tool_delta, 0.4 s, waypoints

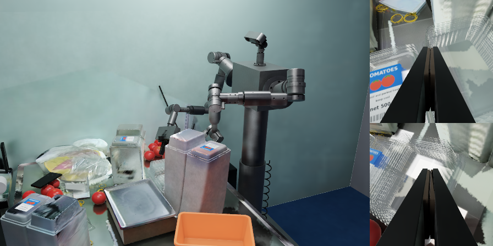R -136 847 1815, -28 71 -64, -73 28 63, 0. L -86 855 1701, -77 62 -13, -12 6 99, 0. Camera 969, 0 34 94, 100 0 0

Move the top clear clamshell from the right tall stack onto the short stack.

R548521409487505515500 L594539470485502512500
